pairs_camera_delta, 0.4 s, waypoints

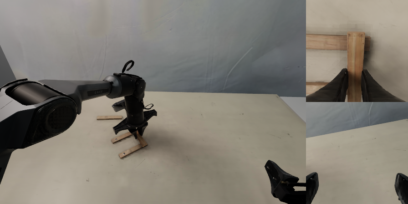R 306 152 346, 7 -35 93, 97 23 2, 100. L -59 121 608, 2 77 63, 84 -35 41, 17. Camera 507, 2 -78 -63

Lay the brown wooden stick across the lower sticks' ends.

R: position x=+0 y=+0 z=+0 | L: position x=-3 y=+17 z=+10 rotation rx=-0.3 ry=+0.1 rz=+0.5 grip=-5
